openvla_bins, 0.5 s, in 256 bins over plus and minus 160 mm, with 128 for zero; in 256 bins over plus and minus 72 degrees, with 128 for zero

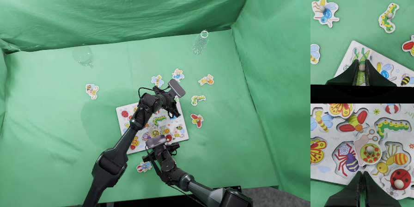R 9 181 1001, -21 -30 93, 92 -37 9, 0. L 73 -12 999, 36 -3 93, 62 76 -22, 11. Camera 1037, 0 -19 -98

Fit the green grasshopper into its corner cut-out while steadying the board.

128 127 128 128 128 128 0 122 127 137 128 128 128 0
